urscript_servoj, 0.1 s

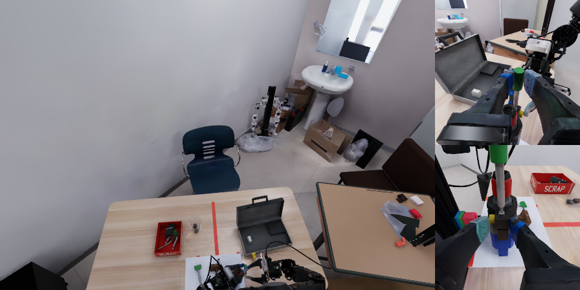R joints 21 55 -74 59 -5 33 76, 166 -116 144, 1 99 -14, 100 -1 0, 24. L joints -2 -32 67 106 -13 3 -14, 166 -102 233, 43 -90 1, -90 -43 0, 12. Camera -103 26 1256, 70 -5 -71, -8 -100 -1
servoj([0.3751, 0.9578, -1.2937, 1.0320, -0.0841, 0.5713, 1.3203]) # right
rq_move(190) # right
servoj([-0.0301, -0.5549, 1.1684, 1.8545, -0.2304, 0.0500, -0.2427]) # left
rq_move(221) # left

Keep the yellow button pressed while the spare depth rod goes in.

rq_move(222) # right
servoj([-0.0323, -0.5464, 1.1704, 1.8170, -0.2308, 0.0435, -0.2610]) # left
rq_move(255) # left
